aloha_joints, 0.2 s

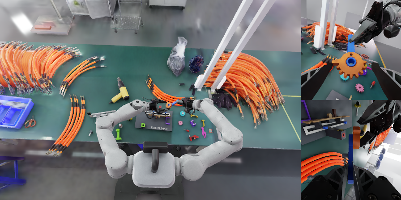R joints 20 -29 -45 -84 -27 -38 -12, 524 -185 238, 39 74 -54, 7 57 82, 9. L joints 21 -59 7 -74 -85 -3 -33, 502 -109 217, 19 -96 -20, -93 -24 28, 81. Camera -104 26 1395, 48 0 -88, 3 -100 1
[0.360, -1.022, 0.118, -1.286, -1.490, -0.060, -0.582, 0.99, 0.345, -0.512, -0.786, -1.470, -0.471, -0.666, -0.210, 0.11]

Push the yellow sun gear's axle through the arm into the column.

[0.353, -0.966, 0.120, -1.325, -1.486, -0.062, -0.598, 1.00, 0.345, -0.512, -0.786, -1.470, -0.471, -0.666, -0.210, 0.00]
